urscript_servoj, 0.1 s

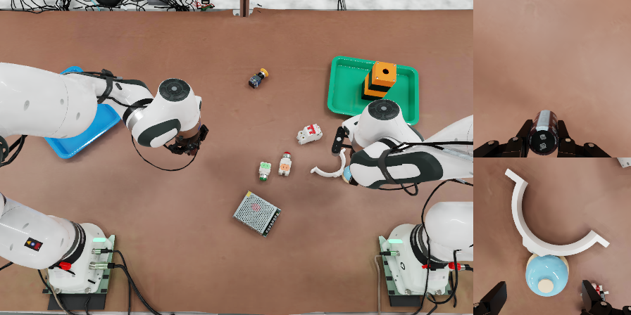R joints -10 -11 49 -168 10 152 -41, 240 -367 52, -7 -14 -99, 94 -33 -2, 89. L joints -23 6 -26 -144 6 149 -90, 301 181 91, -1 2 -100, 58 -81 -2, 32. Camera -92 23 1037, 36 1 -93, 1 -100 -1
servoj([-0.1775, -0.1869, 0.8483, -2.9255, 0.1697, 2.6510, -0.7117]) # right
rq_move(0) # right
servoj([-0.3985, 0.0981, -0.4562, -2.5160, 0.1115, 2.5934, -1.5758]) # left
rq_move(163) # left

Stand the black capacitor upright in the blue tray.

servoj([-0.1793, -0.2090, 0.8548, -2.9337, 0.1590, 2.6425, -0.7003]) # right
servoj([-0.2947, -0.0227, -0.3807, -2.6290, -0.0092, 2.6124, -1.3210]) # left
rq_move(255) # left
